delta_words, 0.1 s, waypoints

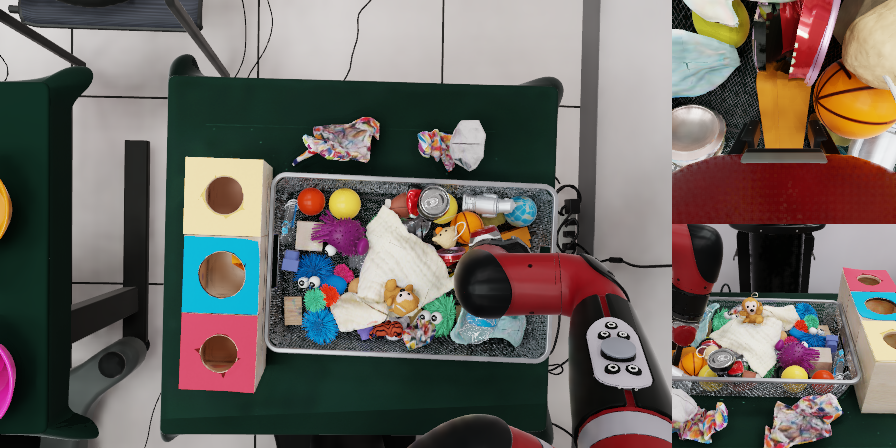R 310 992 -61, 35 93 11, -32 0 95, 45. Camera 1031, 1 100 -1, 100 -1 0

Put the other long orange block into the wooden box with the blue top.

R right 5 down 4 near 2 tipaway 1 cw 1 open 1
